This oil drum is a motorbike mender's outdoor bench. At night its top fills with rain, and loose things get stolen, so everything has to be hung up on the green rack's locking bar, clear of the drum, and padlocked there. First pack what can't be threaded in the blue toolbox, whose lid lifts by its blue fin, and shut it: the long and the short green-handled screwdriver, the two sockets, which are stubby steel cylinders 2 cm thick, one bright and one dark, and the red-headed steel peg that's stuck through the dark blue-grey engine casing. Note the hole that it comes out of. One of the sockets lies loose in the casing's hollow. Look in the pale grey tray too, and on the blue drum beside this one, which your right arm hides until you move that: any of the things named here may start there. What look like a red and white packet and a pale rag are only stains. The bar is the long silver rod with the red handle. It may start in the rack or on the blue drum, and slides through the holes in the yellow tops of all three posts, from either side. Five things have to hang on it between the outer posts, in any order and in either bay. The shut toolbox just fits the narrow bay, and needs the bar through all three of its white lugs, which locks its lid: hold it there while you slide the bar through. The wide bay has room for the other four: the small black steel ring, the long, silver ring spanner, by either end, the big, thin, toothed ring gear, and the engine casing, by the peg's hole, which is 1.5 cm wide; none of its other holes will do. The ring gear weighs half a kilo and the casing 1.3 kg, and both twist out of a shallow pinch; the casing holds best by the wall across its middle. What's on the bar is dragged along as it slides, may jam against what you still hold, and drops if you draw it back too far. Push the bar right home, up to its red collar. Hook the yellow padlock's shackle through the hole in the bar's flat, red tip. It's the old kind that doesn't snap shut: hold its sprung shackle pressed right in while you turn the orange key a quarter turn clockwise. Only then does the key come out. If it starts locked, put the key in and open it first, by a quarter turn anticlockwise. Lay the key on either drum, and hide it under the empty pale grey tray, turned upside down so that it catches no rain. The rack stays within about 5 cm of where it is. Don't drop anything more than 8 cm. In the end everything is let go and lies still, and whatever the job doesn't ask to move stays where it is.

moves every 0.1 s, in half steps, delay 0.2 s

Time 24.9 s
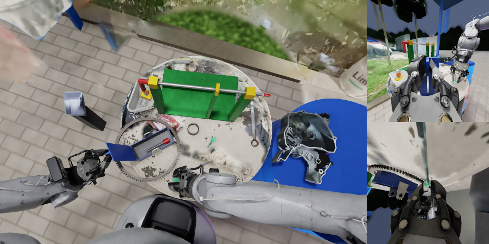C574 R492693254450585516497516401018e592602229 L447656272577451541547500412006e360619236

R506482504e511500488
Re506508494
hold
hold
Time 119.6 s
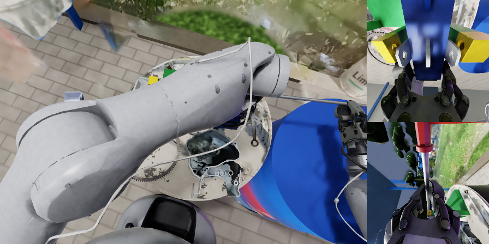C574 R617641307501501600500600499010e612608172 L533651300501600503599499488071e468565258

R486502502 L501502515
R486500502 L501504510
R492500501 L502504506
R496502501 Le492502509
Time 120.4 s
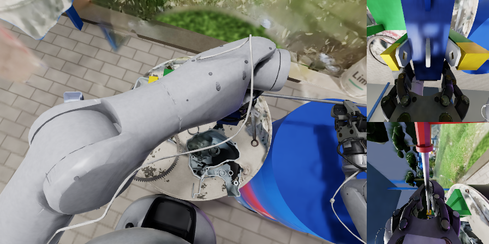C574 R615641308500501600500600499010e612608172 L534651303501600504599500488071e469568259

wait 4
R486500502
R473500502
R466500505
R468500504
R466500505
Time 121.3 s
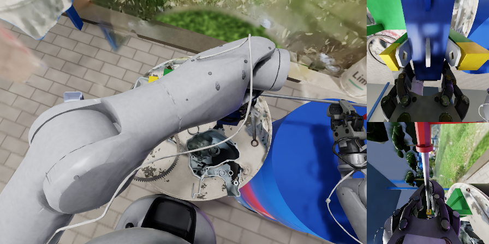C574 R611641308500501600500600499010e612608173 L534651303501600503599500488071e469568259

R465500503
R465500503
R468502504
R466500505
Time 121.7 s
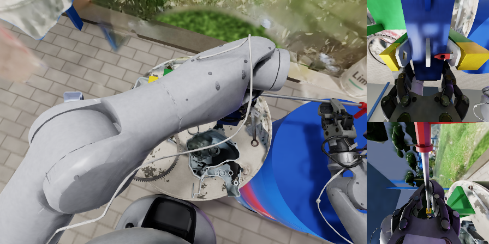C574 R604641309500501600500600499010e612608174 L534651303501600503599500488071e469568259

R466500505
R465500503
R465500503
R466500505
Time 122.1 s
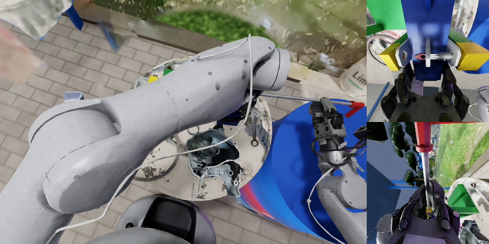C574 R598641310500501600500600499010e613608176 L534651303501600503599500488071e469568259

R466500505
R461500504
R458500505
R446500507
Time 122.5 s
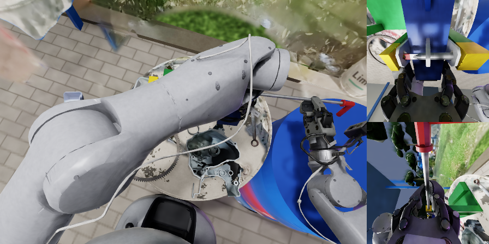C574 R591641310501501600500600499010e613608179 L534651303501600503599500488071e469568259

R437500506
R437500506e498514526
R443500506e497516522
R451500505
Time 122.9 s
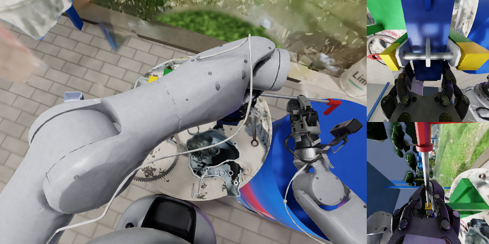C574 R581641312501501600500600499010e612609183 L534651303501600503599500488071e469568259

R470500504
R475498502
R477498501
R476498504
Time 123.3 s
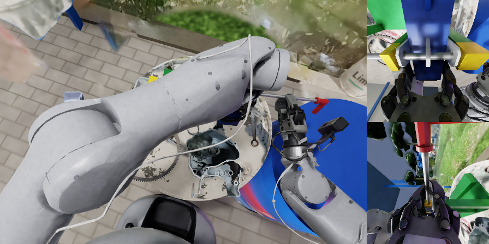C574 R574641312501501600500600499010e612610187 L534651303501600503599499488071e469568259

R476498504
R480498502
R482498502
R482498502
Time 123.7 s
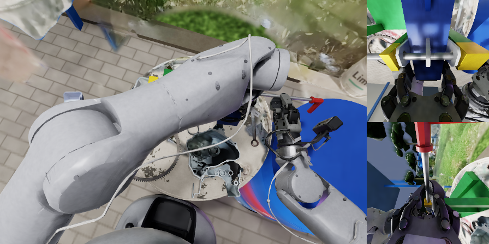C574 R571641313500501600500600499010e611611189 L534651303501600503599499488071e469568259

R485500501
R492500501
R496498499
hold
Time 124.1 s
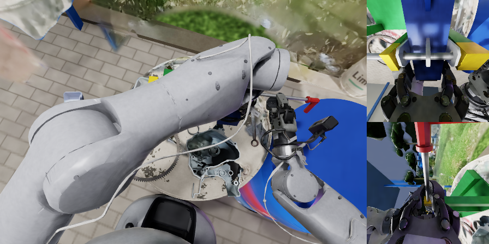C574 R568641313500501600500600499010e611611190 L534651303501600503599499488071e469568259

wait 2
R498498501500498500522 L500500500500500500518
R498500501500498500522 L500500500500500500518
R500500500500500500516 L500500500500500500514
R504500501
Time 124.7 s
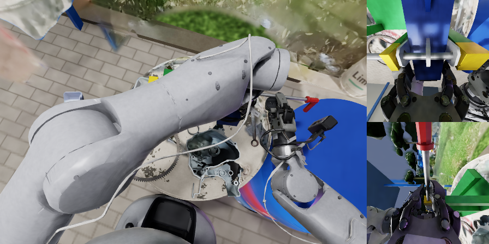C574 R567641313499501600500600499027e611611190 L534651303501600503599499488085e469568259

R504500501
R504500501
R504500501
R505500471 L498482494
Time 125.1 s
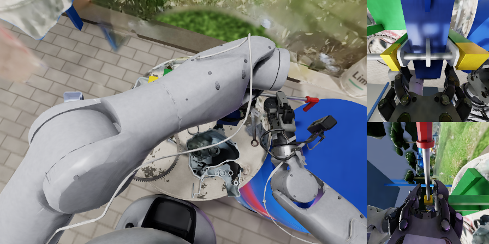C574 R567641313499501600500600499030e611611189 L534651303501600503599499488087e468567259

R504500446 L498466492
R504504442 L498462494
R506506454 L499470496
R506506473 L499482496
R505504490 L499484490
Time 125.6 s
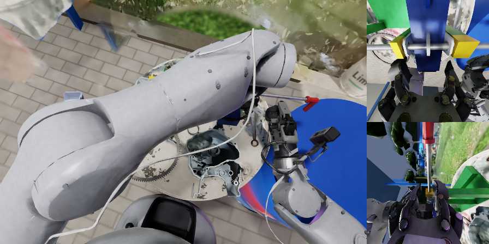C574 R567640303499501600500600499030e612610183 L533645302501600503599499488087e468564258

R503504497 L497484484
R502504499 L499484484
L498486488
L499488490
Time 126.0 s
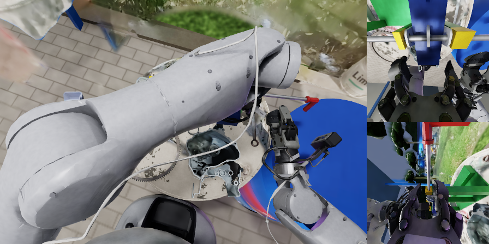C574 R568640302499501600500600499030e612610180 L533642299501600503599499488087e467562256

L499490490
L499490490
L499488490
L498492494
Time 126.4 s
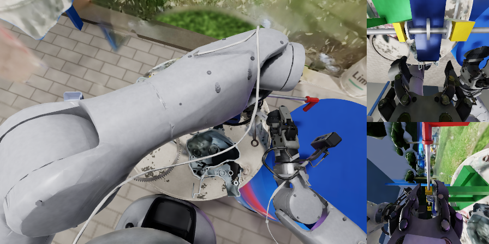C574 R568641302499501600500600499030e612610180 L533640297501600503599499488087e466559255

L499496496
hold
hold
hold
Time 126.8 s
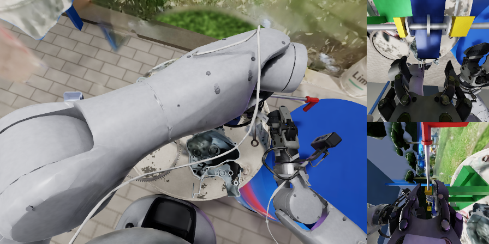C574 R568641302500501600500600499030e612610180 L533639296501600503599499488087e465558254

hold
R493512498495510512515 L490500508507510496460
R486526496488518523515 L478500516513518494460
R468532493486518528509 L471496516513520494460
R469530495488518527500 L471498516515520495463
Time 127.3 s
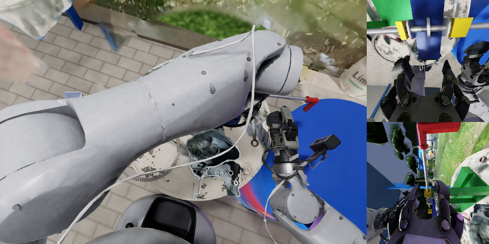C574 R568644301507506600492600495043e612611184 L531639298504600508598498482056e462555255

R467530496488518527500 L471500514515520495476
R471530495488518527500 L470502512513522494489
R469530495488518527500 L470506510513522494500
R472530497488518527500 L468512506513520494500
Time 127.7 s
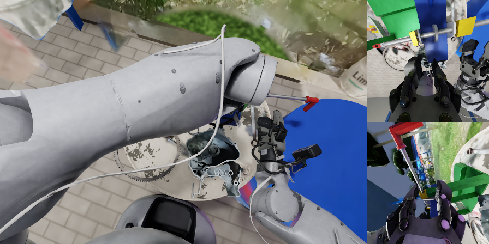C574 R564651300521518596471595489044e610614194 L525639302511598518594496466020e453549255

R468528498488518529500 L470524497512520492500
R472528497488520527500 L468532492512520492500e444492516
R473528496488518527500 L464546480510520492500e444500522
R474530498488518527500e478530530 L467558471510522491500
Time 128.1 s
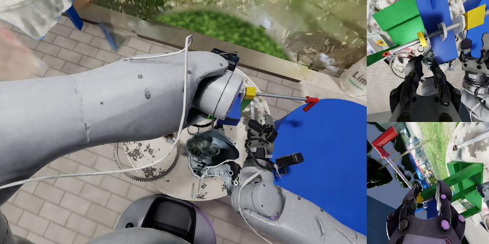C574 R560657299531532590450586487044e607618203 L519643303519595526588495452019e444546256

R485516501492510515500e486526515 L477542476505514496500
R486518496491510518500 L474542477503512497500
R491526492489516525500 L472550480510518491500
R491516497493510517500 L472544480503512497500
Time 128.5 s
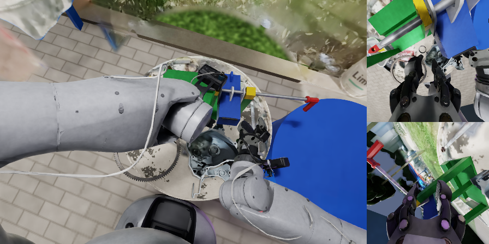C574 R557663298535544583436576486044e604622208 L515651299529591530581494441019e436546259

R496518495490510516500 L474544477503510497500
R499526490487516523500 L474550479510516491500e469522527
R498516494493510517500e496522495 L472544478503512497500e474522525
R502516493493510517500e499524485 L474546479503512495500
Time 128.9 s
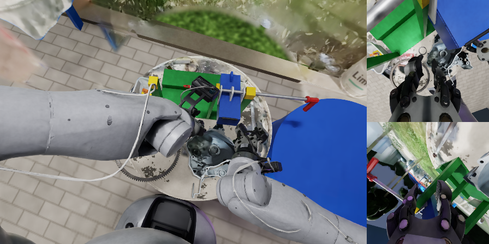C574 R556668296535556575424564488044e602624209 L510660295537587532573494432019e432548262

R508530485487514525500 L474552485510518491500
R515532482485516530500 L464570486508520493500
R521530481485516530500 L470568497508520493500
R529530478485516530500 L473566513509520495500
